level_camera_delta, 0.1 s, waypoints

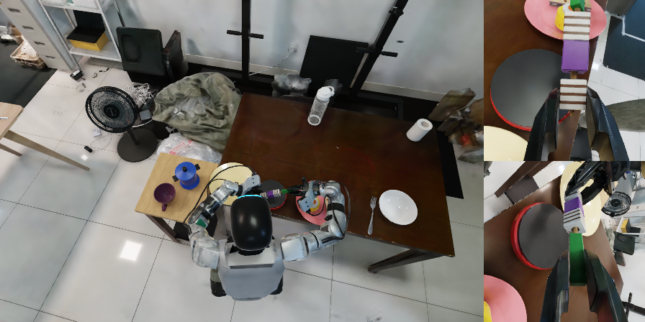R 199 1009 425, -82 55 17, -37 -73 57, 15. L 88 1060 422, 90 43 -5, 3 -17 -98, 23. Camera 1163, 0 87 49, 100 0 0

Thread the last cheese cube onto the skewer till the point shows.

R498500500501498502485 L499496497502502495477
